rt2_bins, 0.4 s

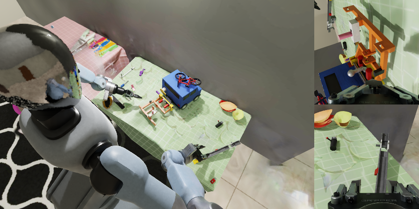R 444 -369 88, 75 -30 -59, -33 -94 6, 44. L 458 175 82, 51 -79 -34, 12 45 -88, 0. Camera -15 -393 1122, 41 36 -84, 67 -75 0

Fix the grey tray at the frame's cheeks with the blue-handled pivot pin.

0 133 112 115 129 128 101 144 127 144 127 110 158 168 255
